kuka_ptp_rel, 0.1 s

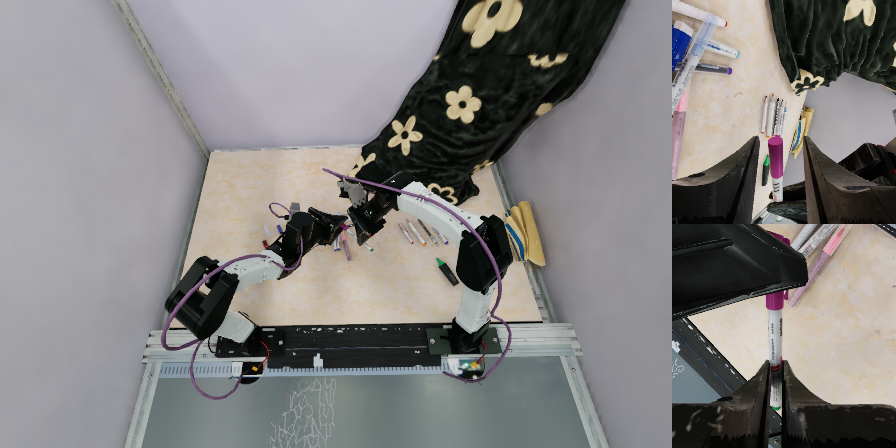R joints 37 106 91 -57 -22 -1, 269 -22 130, -2 49 -87, 65 -65 -38, 9. L joints -36 85 35 27 -3 -86, 329 36 128, 77 -50 -39, 29 -27 92, 37. Camera -159 27 963, 50 2 -87, -1 -100 -3

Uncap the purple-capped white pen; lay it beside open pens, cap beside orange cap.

R: GRIP(0.0)
L: PTP_REL {A1 -0.14, A2 -0.02, A3 -0.10, A4 0.17, A5 -0.18, A6 -0.07}
L: GRIP(32.2)
